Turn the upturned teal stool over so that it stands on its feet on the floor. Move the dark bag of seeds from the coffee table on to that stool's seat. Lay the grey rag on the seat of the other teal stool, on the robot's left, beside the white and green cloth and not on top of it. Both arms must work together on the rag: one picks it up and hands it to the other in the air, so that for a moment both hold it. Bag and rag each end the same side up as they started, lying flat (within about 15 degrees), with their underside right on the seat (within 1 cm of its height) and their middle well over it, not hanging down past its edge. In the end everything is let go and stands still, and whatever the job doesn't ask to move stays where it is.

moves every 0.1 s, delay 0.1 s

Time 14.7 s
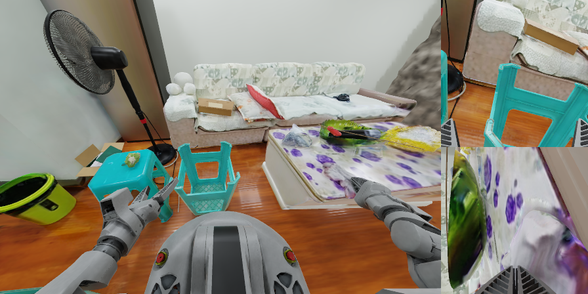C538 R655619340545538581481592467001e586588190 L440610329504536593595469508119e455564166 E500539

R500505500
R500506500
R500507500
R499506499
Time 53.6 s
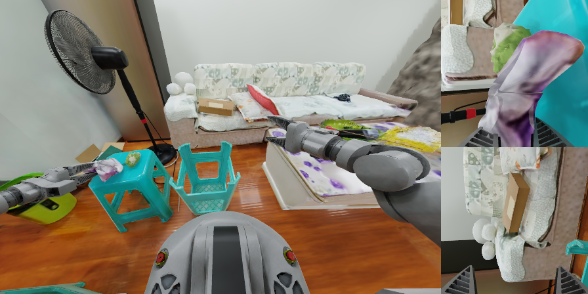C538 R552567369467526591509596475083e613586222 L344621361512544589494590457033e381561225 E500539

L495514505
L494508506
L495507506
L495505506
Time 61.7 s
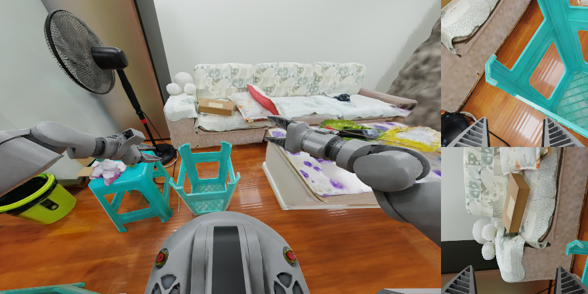C538 R551567369467526591509597475083e613586222 L422605369525572565559542431056e378551233 E500539

L524494517496503500500
L526496513497504502500
L525496510497504502500
L523497506498505504500
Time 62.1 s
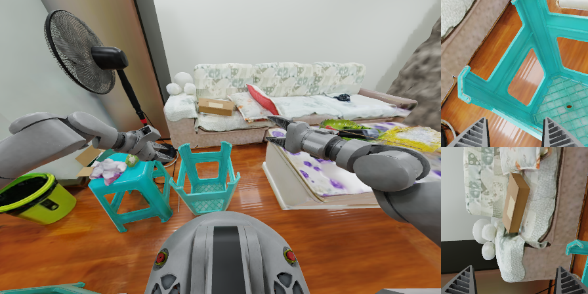C538 R551567369467526591509597475083e613586222 L435610371529578555555534424056e377544248 E500539

L523499503499506505500e503499525
L528501499499507505500e504507526
L520495503501504503500
L519495503501504503500
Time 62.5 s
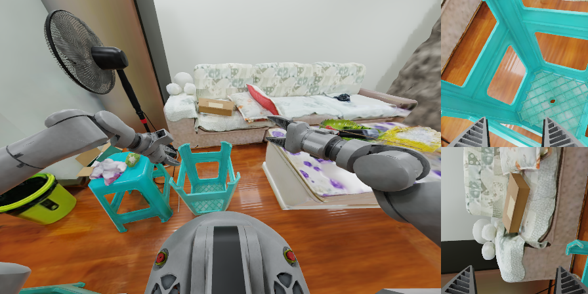C538 R551567369467526591509597475083e613586223 L445614369529583548547532418056e378542258 E500539

L525506496499506504500
L531505495498507505500
L520497502500505503500
L520495503501505503500
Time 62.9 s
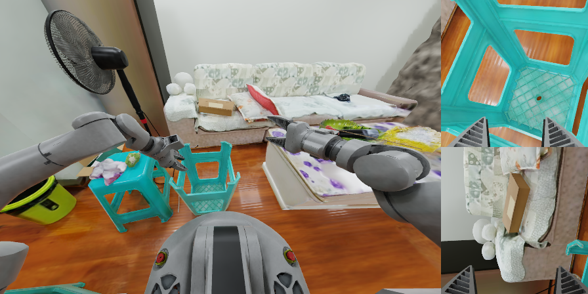C538 R552567369467526591509597475083e613586223 L454620366528587542539530413056e380544267 E500539

L524508495498506505500
L530509492497507505500
L527505494497507506500
L525508490496508507500
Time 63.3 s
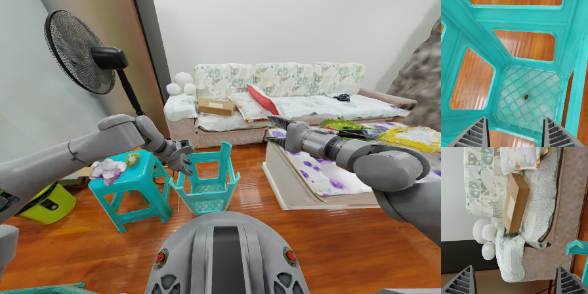C538 R551567369467526591509597475083e613586223 L463627360524591534529526408056e384545277 E500539

L522504493497507506500
L517504492496506506500
L512507491495504506500
L510503495497503506500
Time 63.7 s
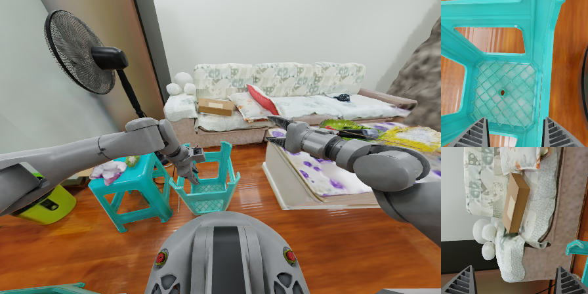C538 R551567369467526591509597475083e613586223 L471635351519596521517517403056e391541290 E500539

L505493508501502504500e513463521
L504489512503502503500
L505498502500502503500
L505503496498502503500e513487513
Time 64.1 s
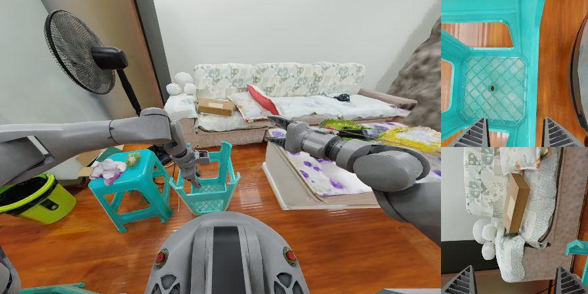C538 R551567369467526591509597475083e613586223 L473637348514598516513514402056e395530298 E500539

L504499501499502502500
L504498502500502502500
L505500501
L503500500499501501500
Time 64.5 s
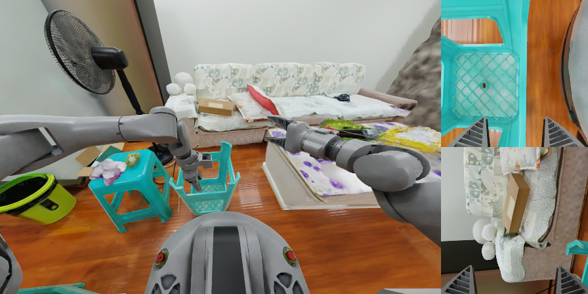C538 R551567369467526591509597475083e613586223 L474639346511598513510512401056e399527301 E500539

L501501499
L503501499499501501500
L503501499e509486507
Le507486505
